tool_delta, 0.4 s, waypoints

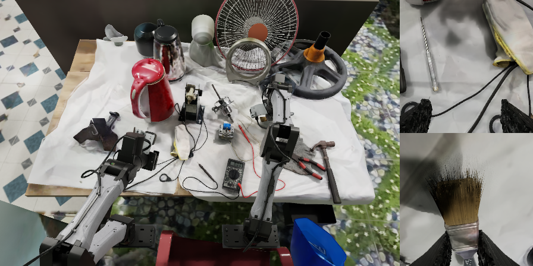R 353 936 615, 21 97 13, -14 -10 98, 23. L -176 837 377, 16 79 59, 96 1 -27, 60. Camera 968, 2 87 49, 100 -2 0

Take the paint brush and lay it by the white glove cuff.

R512476433504499526477 L503513499496504503501
